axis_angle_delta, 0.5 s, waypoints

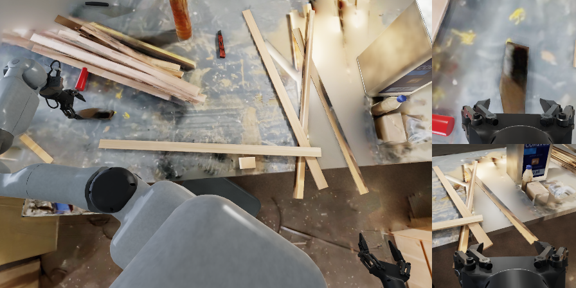R 294 -469 245, 76 27 -59, 34 -94 0, 89. L 105 739 64, 5 -7 -100, -80 -60 0, 88. Camera 111 12 972, 21 14 -97, 56 -83 0

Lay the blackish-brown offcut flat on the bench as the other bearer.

left position: 0.0 0.1 -1.5; rotation: -0.52 -0.41 0.75 0.3; gripper: 8.1
